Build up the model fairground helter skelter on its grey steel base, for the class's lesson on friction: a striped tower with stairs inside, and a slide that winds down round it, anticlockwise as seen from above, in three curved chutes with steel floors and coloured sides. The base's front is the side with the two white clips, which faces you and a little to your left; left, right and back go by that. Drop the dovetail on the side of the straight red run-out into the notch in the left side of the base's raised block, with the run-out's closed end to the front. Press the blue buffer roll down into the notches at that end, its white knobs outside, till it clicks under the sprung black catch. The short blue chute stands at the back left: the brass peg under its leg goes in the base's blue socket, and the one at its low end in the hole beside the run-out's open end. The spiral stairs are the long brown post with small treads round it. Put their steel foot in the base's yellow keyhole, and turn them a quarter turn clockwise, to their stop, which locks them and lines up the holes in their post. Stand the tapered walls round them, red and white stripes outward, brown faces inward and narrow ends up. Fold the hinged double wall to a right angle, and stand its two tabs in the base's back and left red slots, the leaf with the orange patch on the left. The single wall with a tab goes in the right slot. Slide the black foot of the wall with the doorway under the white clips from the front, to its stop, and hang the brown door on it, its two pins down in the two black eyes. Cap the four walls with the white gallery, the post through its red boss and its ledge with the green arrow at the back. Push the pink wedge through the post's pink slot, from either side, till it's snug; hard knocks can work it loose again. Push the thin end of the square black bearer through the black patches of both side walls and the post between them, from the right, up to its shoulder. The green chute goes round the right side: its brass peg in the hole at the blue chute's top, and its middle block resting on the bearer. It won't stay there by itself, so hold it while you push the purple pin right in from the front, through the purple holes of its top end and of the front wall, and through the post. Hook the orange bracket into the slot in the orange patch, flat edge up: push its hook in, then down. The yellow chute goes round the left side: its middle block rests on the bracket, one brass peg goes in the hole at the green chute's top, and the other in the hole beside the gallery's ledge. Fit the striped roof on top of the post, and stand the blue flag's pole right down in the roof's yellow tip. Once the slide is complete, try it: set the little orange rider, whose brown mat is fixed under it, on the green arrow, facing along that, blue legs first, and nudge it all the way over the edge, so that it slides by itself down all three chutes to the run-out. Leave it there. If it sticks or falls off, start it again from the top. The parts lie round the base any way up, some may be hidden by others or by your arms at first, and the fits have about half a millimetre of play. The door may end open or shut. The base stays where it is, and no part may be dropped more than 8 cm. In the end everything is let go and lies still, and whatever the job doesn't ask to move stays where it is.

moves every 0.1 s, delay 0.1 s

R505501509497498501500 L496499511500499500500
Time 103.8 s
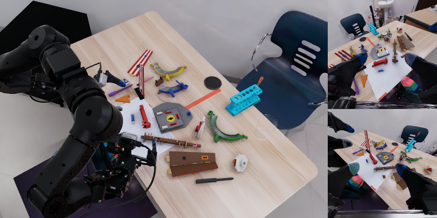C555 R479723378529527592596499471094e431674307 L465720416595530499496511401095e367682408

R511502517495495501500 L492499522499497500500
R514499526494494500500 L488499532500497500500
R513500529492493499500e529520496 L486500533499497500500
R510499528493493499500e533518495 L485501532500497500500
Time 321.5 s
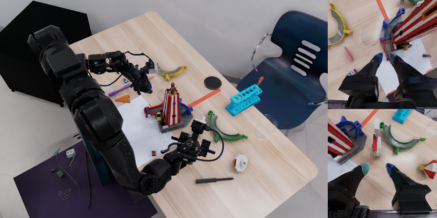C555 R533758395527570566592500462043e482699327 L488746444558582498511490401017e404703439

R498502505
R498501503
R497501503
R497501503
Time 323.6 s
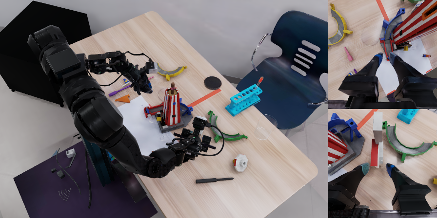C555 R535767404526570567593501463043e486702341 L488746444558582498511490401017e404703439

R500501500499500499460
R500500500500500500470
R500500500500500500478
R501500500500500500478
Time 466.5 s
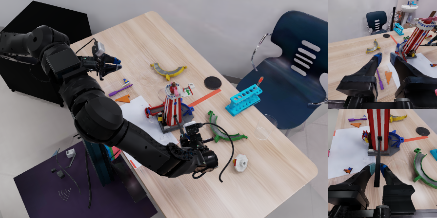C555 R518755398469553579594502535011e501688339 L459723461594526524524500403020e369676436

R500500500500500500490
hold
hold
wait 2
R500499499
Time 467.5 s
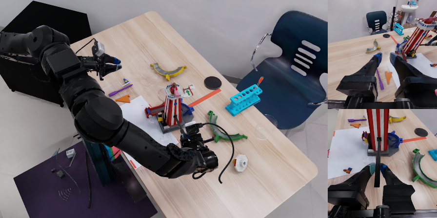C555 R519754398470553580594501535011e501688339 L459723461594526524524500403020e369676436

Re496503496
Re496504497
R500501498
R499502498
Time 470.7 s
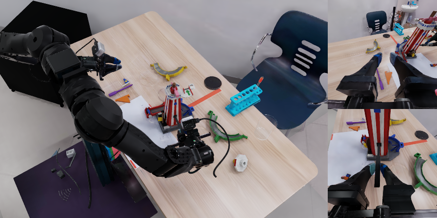C555 R516754404471552580594501534011e500690339 L459723461594526524524500403020e369676436

R497500508
R497500508
R497500509
R497499508
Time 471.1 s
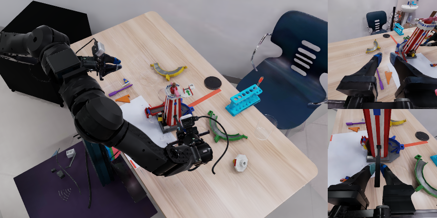C555 R515754406471552580594501534011e499691340 L459723461594526524524500403020e369676436

R497500508
R497500509
R497500507
R498500507
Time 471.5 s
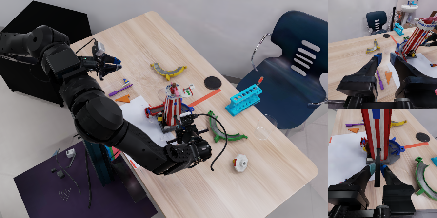C555 R515754408471552580594501534011e499691341 L459723461594526524524500403020e369676436

R497500508
R497500507
R497500505
R498500504
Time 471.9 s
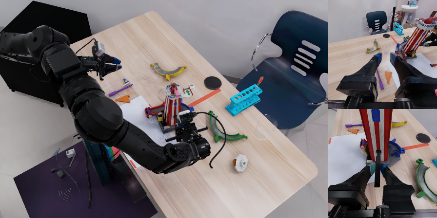C555 R514754410471552580594501534011e499691341 L459723461594526524524500403020e369676436

R498500504
R499500504
R499500505
R498500507
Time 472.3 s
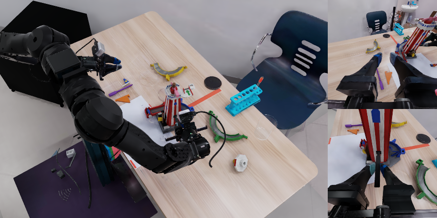C555 R514754411471552580594500534011e499691342 L459723461594526524524500403020e369676436

R497499509
R497499508
R498500505
R497501505
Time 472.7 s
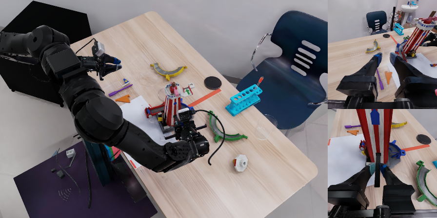C555 R513754412471552580594501534011e499692342 L459723461594526524524500403020e369676436

R500500500
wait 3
R500500501499500499490
R500500501498501498490
R499501502
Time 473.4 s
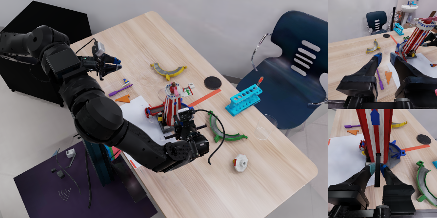C555 R513754413471553580594500534011e499692342 L459723461594526524524500403020e369676436

R499500502
R499500502
R499500502
R499500502
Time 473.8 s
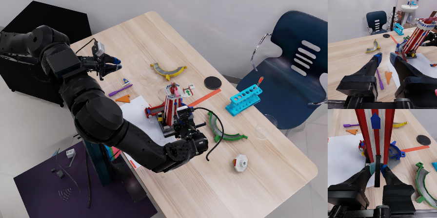C555 R513754414472554579594499534011e499692342 L459723461594526524524500403020e369676436

R499501502
R499501502
R499501502
R499501503
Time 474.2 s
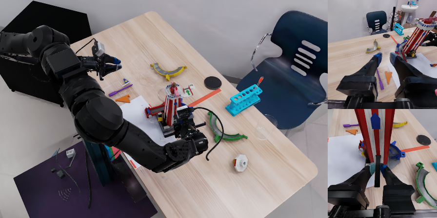C555 R513754414472554579594499534011e499692342 L459723461594526524524500403020e369676436

R499501503
R499501502
R500500500
hold
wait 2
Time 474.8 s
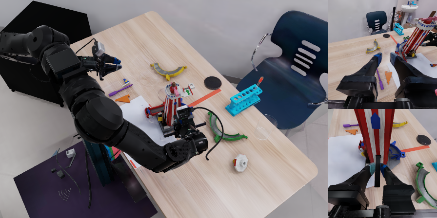C555 R513754414472554579594499534011e499692342 L459723461594526524524500403020e369676436

R500500500500500500514
R500500500500500500510
R500500500500500500507
hold
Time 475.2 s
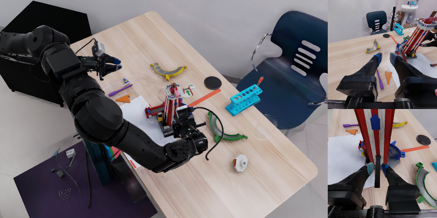C555 R513754414472554579594499534021e499692342 L459723461594526524524500403020e369676436

hold
hold
R501498497
R502497494
R505493488
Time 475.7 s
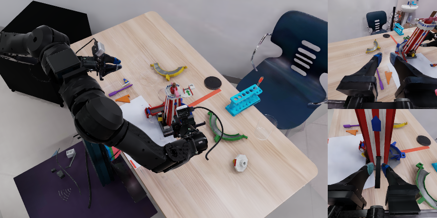C555 R513753414472554579594499534021e499691341 L459723461594526524524500403020e369676436

R507490482
R510487479499502499500
R511487478498503499500
R517488478496507496500
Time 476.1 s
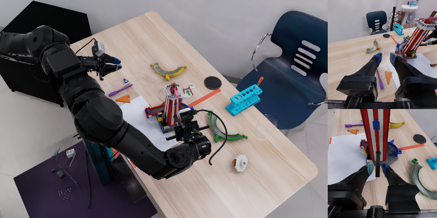C555 R516749408474555580595499532021e500688335 L459723461594526524524500403020e369676436

R523491479494512493500
R524493480495514491500
R522494481495514491500
R521497480494514491513
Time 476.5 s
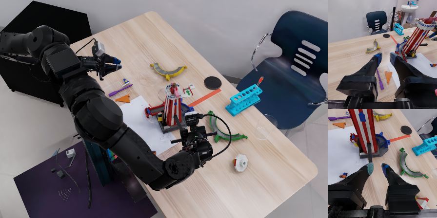C555 R525746399493562578598491516021e499684325 L459723461594526524524500403020e369676436

R521497481495515491513
R521500480495515491508
R520502479495515492500
R521504479495515492500
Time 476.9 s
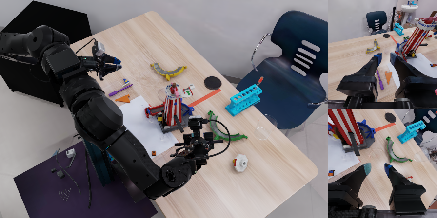C555 R534746392518567572598478495033e497681319 L459723461594526524524500403020e369676436

R521505478495515492500
R521506478495515492500
R522507477495515492500
R522508477494515492500
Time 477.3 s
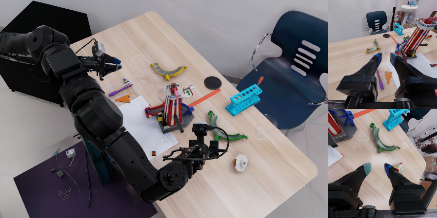C555 R543748383541568561591466477033e495680317 L459723461594526524524500403020e369676436

R523509476494516493500
R523511476494516493500
R521511478495515493500
R513508486496509496500
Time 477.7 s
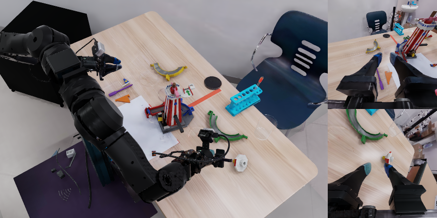C555 R551750375558567546581456463033e494682317 L459723461594526524524500403020e369676436

R511507489496507496500
R513506489497507496500
R510506491498506497500
R510506495498504498500
